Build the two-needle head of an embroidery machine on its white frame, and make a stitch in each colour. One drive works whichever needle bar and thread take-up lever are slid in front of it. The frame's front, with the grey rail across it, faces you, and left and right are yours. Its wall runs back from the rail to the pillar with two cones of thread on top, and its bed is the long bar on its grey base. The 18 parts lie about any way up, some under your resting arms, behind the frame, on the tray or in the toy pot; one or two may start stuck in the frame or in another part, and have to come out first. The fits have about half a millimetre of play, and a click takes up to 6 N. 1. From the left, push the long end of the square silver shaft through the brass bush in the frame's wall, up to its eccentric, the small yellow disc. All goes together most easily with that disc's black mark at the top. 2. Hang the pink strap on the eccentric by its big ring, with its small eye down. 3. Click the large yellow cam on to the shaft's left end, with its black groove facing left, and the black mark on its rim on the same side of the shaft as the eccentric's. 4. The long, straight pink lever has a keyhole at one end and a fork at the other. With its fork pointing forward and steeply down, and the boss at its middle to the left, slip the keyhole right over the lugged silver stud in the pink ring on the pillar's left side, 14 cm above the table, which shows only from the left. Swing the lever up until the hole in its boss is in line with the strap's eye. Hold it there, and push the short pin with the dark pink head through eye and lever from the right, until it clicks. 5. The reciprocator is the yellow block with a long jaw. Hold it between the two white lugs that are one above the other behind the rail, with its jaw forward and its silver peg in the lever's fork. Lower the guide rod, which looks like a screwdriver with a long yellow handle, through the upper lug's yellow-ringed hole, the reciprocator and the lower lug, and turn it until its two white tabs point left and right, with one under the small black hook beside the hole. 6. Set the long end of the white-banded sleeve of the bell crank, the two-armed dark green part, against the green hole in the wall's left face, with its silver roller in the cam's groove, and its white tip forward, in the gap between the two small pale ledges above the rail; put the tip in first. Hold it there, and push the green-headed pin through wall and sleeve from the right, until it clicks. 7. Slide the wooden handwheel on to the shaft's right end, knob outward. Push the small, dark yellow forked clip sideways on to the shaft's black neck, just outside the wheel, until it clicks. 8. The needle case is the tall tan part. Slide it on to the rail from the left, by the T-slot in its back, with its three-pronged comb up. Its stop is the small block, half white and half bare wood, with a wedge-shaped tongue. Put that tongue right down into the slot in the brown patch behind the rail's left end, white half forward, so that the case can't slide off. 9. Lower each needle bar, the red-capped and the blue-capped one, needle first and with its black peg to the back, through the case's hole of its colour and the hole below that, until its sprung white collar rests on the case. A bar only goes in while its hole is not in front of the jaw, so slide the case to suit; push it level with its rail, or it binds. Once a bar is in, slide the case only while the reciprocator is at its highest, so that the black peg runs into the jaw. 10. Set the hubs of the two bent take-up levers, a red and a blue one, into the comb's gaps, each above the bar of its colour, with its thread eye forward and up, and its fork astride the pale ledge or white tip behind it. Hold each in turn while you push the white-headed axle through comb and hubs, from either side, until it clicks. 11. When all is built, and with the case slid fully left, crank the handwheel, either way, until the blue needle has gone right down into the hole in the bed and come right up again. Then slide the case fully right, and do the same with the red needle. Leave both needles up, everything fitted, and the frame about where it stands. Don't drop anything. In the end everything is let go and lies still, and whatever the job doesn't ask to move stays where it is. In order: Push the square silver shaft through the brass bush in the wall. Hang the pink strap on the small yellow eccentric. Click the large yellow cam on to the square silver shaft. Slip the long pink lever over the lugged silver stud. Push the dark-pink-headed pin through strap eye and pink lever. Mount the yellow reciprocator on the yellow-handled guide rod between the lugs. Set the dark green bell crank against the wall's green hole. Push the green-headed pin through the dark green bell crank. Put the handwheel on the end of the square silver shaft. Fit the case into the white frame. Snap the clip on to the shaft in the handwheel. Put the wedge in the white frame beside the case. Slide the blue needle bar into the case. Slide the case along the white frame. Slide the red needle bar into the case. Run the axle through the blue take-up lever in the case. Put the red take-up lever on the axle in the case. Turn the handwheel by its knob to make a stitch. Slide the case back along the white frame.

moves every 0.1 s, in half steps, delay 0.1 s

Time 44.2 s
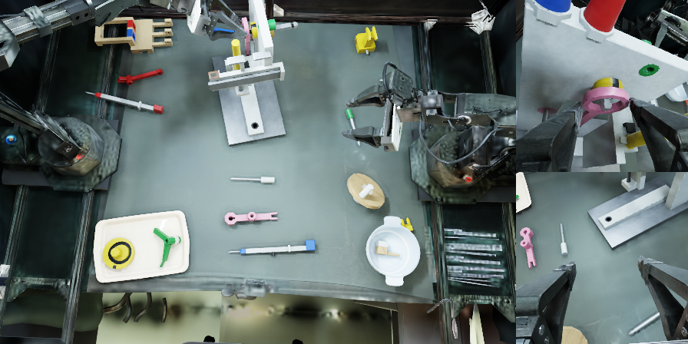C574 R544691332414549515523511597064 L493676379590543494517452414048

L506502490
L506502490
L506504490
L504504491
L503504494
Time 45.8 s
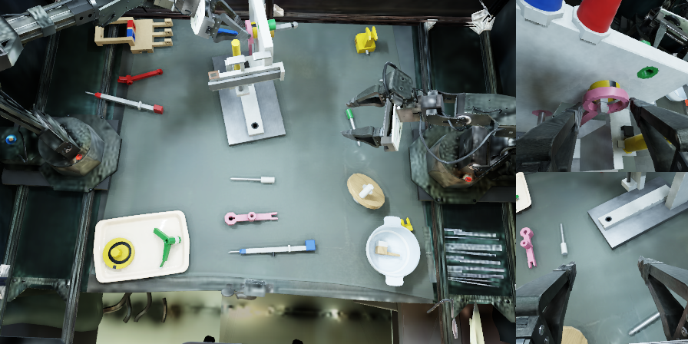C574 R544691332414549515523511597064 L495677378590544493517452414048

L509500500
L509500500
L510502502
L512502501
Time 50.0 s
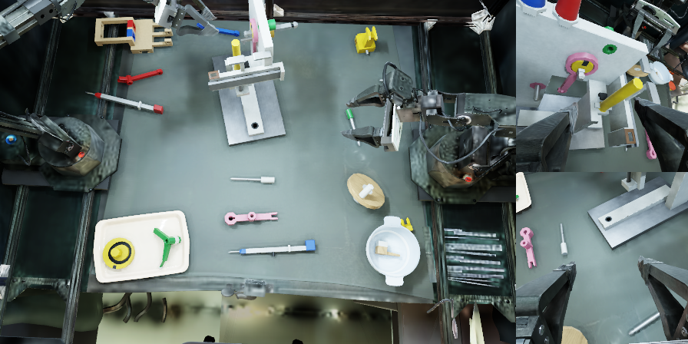C574 R544691332414549515523511597064 L477665370586550485514451414058

L476508413497524520494
L483512412497524520500
L485522413496524522500
L485524413497526524500
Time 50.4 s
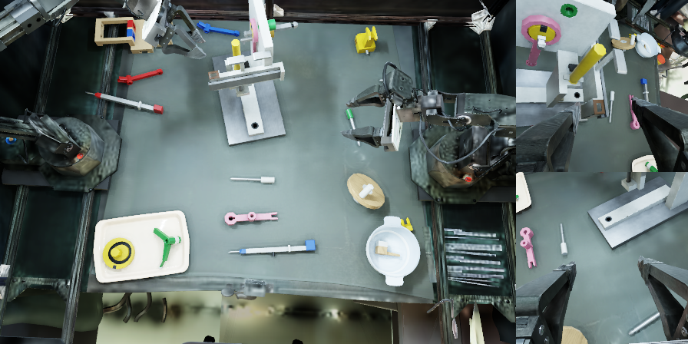C574 R544691332414549515523511597064 L473665358578558475509450414052

L487526416498524522500
L486526417500524521500
L484528418501524522500
L483530421501524522500
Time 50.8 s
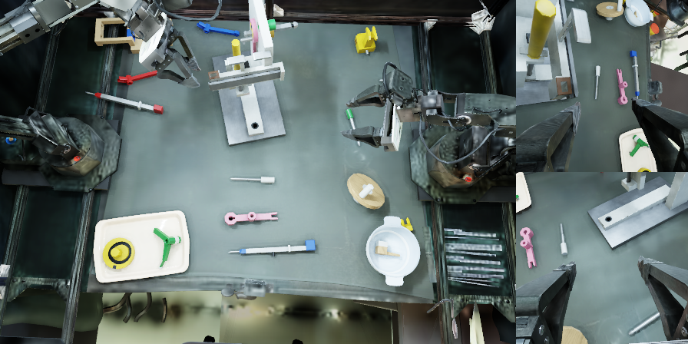C574 R544691332414549515523511597064 L470670342564568464504450413052

L482530419501524522494
L480532420503524523494
L479532423503524523500
L478532424507524521500
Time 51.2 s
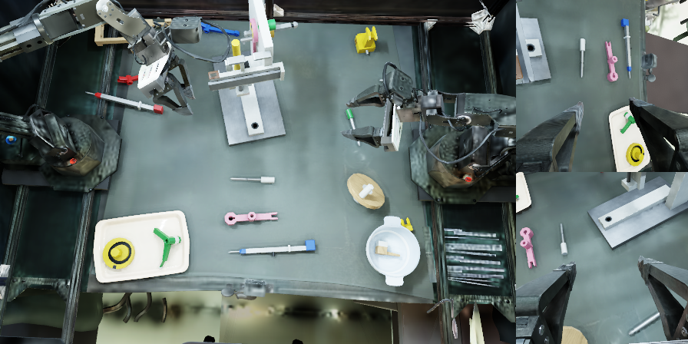C574 R544691332414549515523511597064 L466674329549576457500451413047

L476536425507524521500
L475536427507524521500
L472536429509524520500
L468538426510526519500
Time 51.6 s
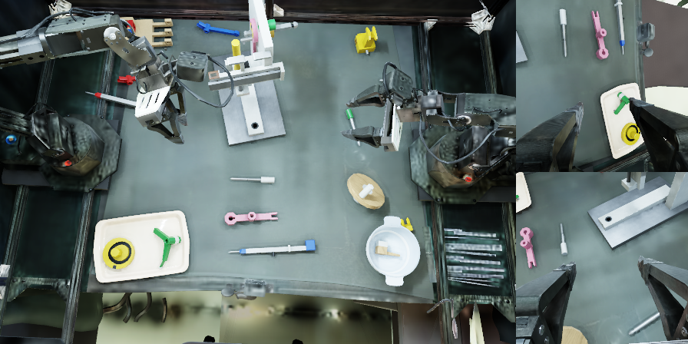C574 R544691332414549515523511597064 L462679317534583456494455411047

L470536430512526519500
L467538429512526519495
L464540431514526518495
L464538436515524515500
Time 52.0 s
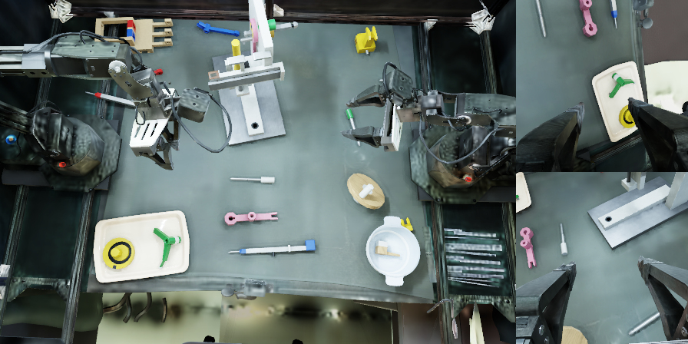C574 R544691332414549515523511597064 L457683307521588457487459410044

L460538437516526514500
L458540438518526513500
L460538442517526511500
L457538441516526509500
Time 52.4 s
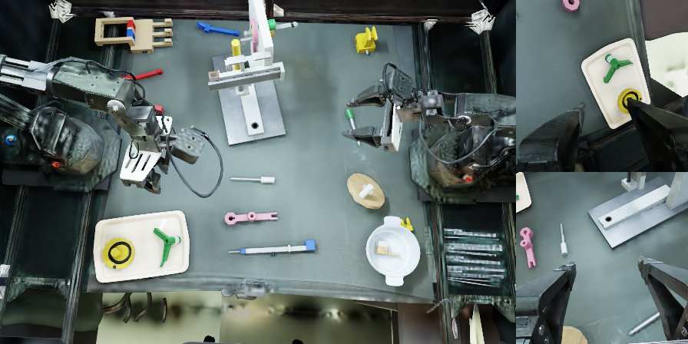C574 R544691332414549515523511597064 L449689295507593464475467409042

L456540442518526509500
L456540446517526507500
L453540446518528504500
L450542447520528503500
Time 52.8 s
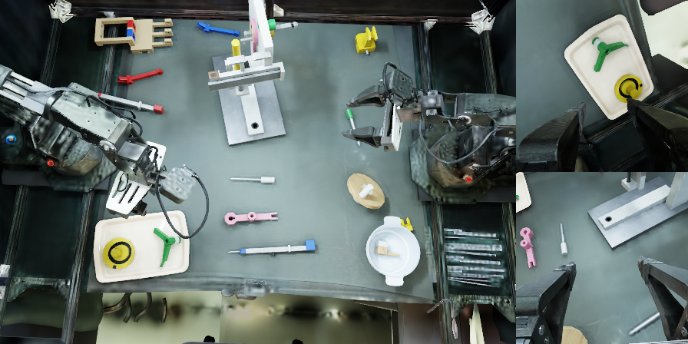C574 R544691332414549515523511597064 L442694287500596471465473410042

L451540451519526501500
L448542453519528501500
L446544454520528499500
L448542457519526497500
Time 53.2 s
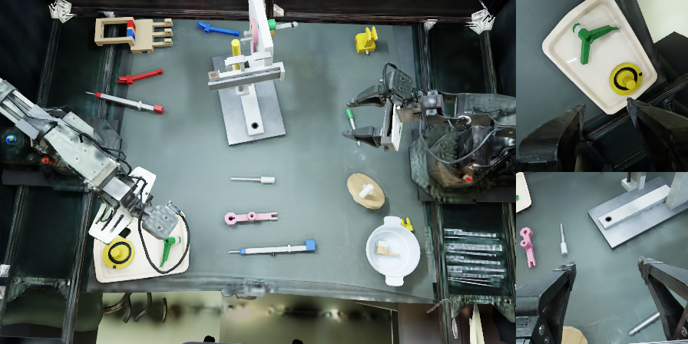C574 R544691332414549515523511597064 L432701277495598483450483415042

L446544458518528495500
L445548464518528495500
L446546465515528494500
L464534478510520497500
